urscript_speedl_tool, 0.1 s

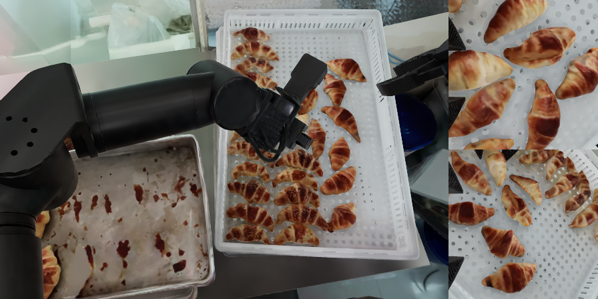R 333 562 365, -42 89 19, 71 19 68, 63. L 160 688 302, 37 89 27, 76 -12 -64, 48. Camera 921, 0 93 36, 100 0 0

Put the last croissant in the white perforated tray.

speedl(in_tool([0.000, 0.000, 0.000, 0.00, 0.00, 0.00]), a=5) # right
rq_move(98) # right
speedl(in_tool([-0.003, -0.004, -0.063, 0.00, 0.00, 0.00]), a=5) # left
rq_move(136) # left
